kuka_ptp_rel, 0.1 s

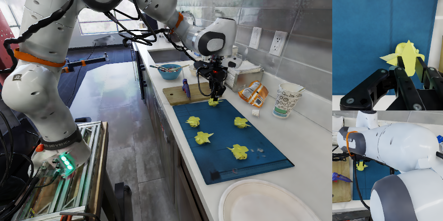R joints 11 31 -2 -96 2 128 10, 669 109 49, -1 1 -100, 4 100 1, 24. Camera 289 -535 451, 17 82 -55, 97 -22 -4

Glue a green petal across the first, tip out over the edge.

PTP_REL {A1 0.00, A2 -0.05, A3 0.01, A4 -0.06, A5 0.00, A6 -0.01, A7 -0.02}
GRIP(6.4)
